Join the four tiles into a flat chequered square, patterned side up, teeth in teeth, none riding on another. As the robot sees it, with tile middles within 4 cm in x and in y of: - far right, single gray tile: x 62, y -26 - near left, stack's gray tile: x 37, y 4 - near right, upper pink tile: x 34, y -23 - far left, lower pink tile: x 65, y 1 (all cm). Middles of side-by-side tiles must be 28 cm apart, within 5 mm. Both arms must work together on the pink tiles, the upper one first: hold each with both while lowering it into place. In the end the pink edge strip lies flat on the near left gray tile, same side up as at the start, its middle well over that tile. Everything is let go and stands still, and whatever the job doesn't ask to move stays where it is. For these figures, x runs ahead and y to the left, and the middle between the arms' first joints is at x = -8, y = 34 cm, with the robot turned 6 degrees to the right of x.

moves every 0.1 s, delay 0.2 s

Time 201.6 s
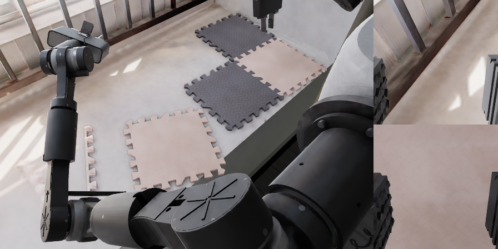C550 R589680544515597481578500563039e640620501 L428629455505537593594531482039e443638311

R447520462501505500500e465512483
R435524450500506499500e455513476
R424525437500507499500e446513469
R419523425500507500500e445513463
R417519415500507500500e444511457
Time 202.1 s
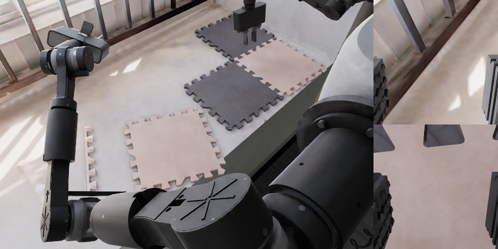C550 R561690523514597481586498551039e624625491 L428629455505537593594531482039e443638311

R419515407500507501500e445508452
R424510402499507502500e450506449
R432505402499506501500e454502448
R440500404500506501500e458499449
R449495411499505502500e466498453
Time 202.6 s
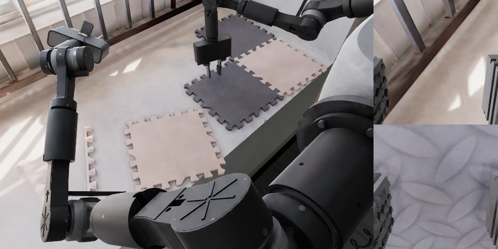C550 R522697477510597480593498536039e599629468 L428629455505537593594531482039e443638311

R461494426499504502500e474497460
R473494443499503501500e482496470
R484496465e489497482
R494498486e496499493
R499499497
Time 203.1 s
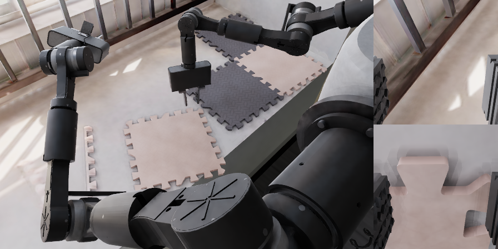C550 R504696443506597478596500529039e586628450 L428629455505537593594531482039e443638311

hold
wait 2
R500503500
R500505500
R500506501
R500506501
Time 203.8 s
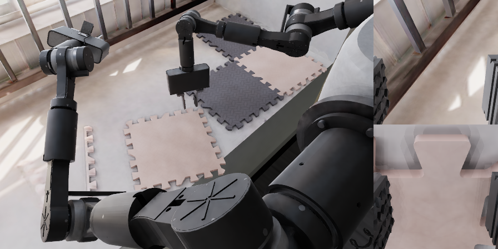C550 R504696443506597478596500528039e585627449 L428629455505537593594531482039e443638311

R500504500
R500504500
R500504500
R500503500e502499505
R500503500e502498506
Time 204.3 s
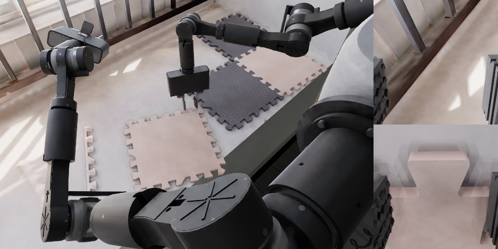C550 R504699444507598479596500528039e585627449 L428629455505537593594531482039e443638311

R501503503
R500503502
R500502501
R500502500
R500502500
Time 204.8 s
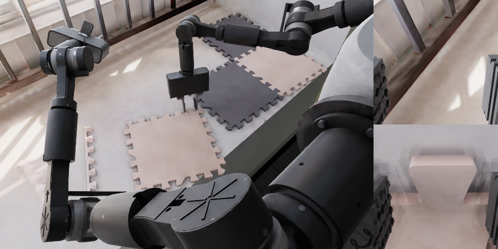C550 R504701443507597478596500528039e585626449 L428629455505537593594531482039e443638311

R500502500
R500502500
R500502500
R500503501e502499505
R500502501e502499505
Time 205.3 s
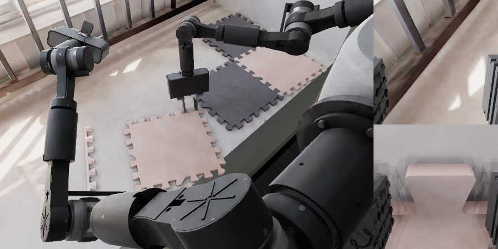C550 R504702444507597478596500528039e585626449 L428629455505537593594531482039e443638311

R501502502
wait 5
R500501500
R499502500
R499502499
hold
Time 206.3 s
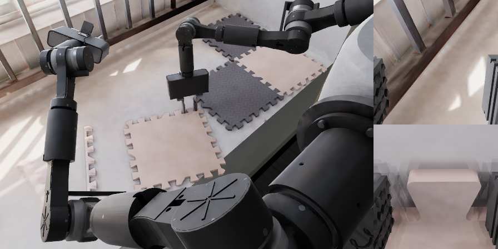C550 R504703444507597478596500528039e584626450 L428629455505537593594531482039e443638311

hold
hold
hold
R500500500500500500461
R500500500500500500461
R500500500500500500476
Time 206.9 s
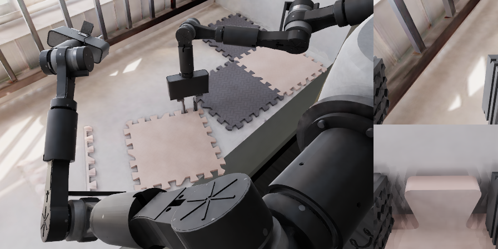C550 R504703444507597478596500528025e584625450 L428629455505537593594531482039e443638311

R500500500500500500476
R500500500500500500476
R500496501
R500492501
R500483501
R500476501
R499485502
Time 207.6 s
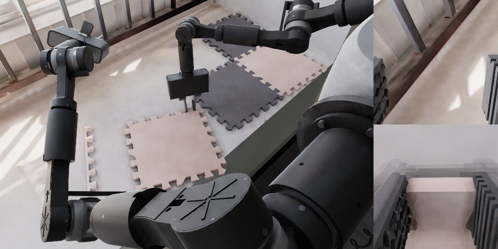C550 R504700443507597478596499528025e584625450 L428629455505537593594531482039e443638311

R499496501
hold
hold
R502501507499504500490e503503503
R507502527498514500490e512510512
R515503554497526500490e523519523
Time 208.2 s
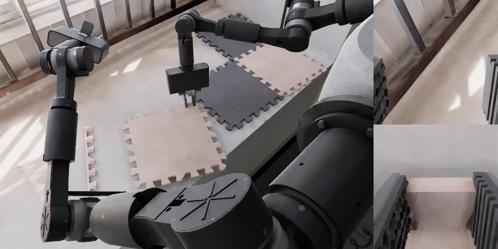C550 R504696445506597478596500527025e587627453 L428629455505537593594531482039e443638311

R527505582496536500490e535526532
R542507603497542500490e544529536
R559507618498546499490e551530537
R573505619500546499490e553527534
R578502608502542498490e551522529
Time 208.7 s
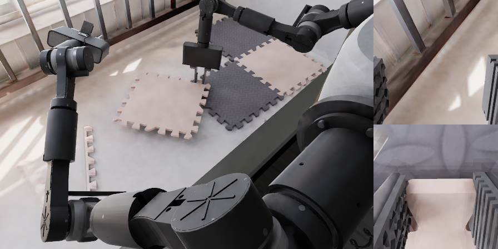C550 R520697489490596474592499460025e602636466 L428629455505537593594531482039e443638311

R570500585502533498490e541514522
R547499553502520499490e527508513
R520500521501507499490e511503505
R504500504
hold
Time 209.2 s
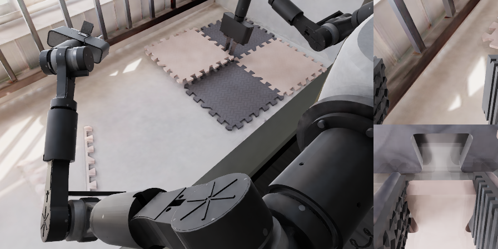C550 R547696526481597485561499421025e619644477 L428629455505537593594531482039e443637311

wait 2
L508508505499502499500e501500503
L529531517496506496500e506501512
L556558530493511493500e513501524
L579577536491515491500e519501533
L591586534489515491500e524499540
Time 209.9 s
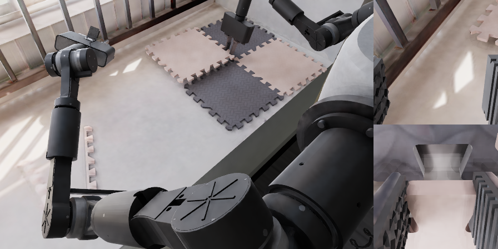C550 R547696526481597484562499421025e620644477 L439642461515542589593524473039e445637316

L591587527488514492500e527497541
L588579520490512493500e529496541
L570567512491508495500e526495534
L553550506493506497500e522495527
L532529504496503499500e515496517
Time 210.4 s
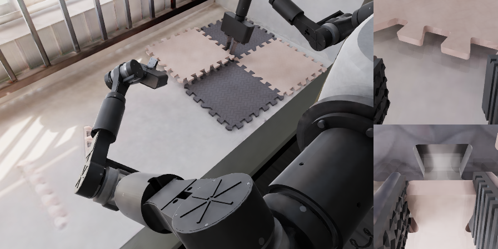C550 R547696526481597484562499421025e620644477 L483687474542554573586503449039e456637333

L512509501e506499506
L503501500
hold
hold
hold
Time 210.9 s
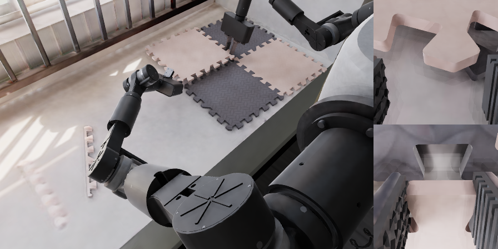C550 R547696526481597484562499421025e620644477 L490694475544556570585500447039e461636339

L502500503500500500494
L503500505500500500494
L504499505
L503499504e513510502
L502500503e514512502
L506500503
L504500503
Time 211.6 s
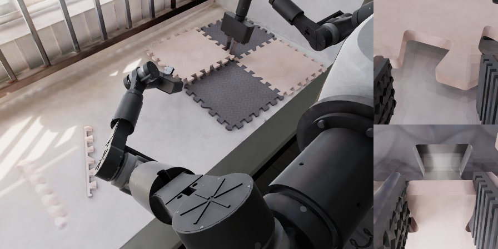C550 R547696526481597484562499421025e620644477 L491693477543556571585501447034e464637341

L502500503
L502500503
L502500502
L502500502e507504502
L502500502e507504502
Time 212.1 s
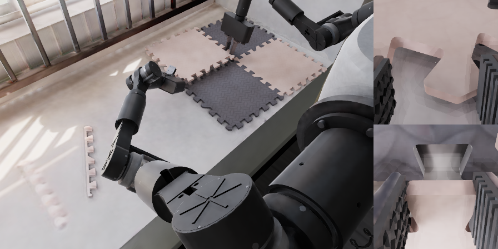C550 R547696526481597484562499421025e620644477 L492694478544556570585500447034e467638342

L503498503
L502500502
L502500502
L502500502
L501500502
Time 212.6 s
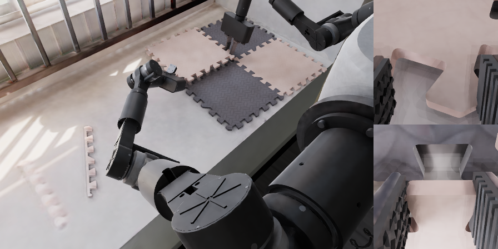C550 R547696526481597484562499421025e620644477 L493694479544556571585500447034e469638343

L501500503
L501499502
L501499501
hold
hold
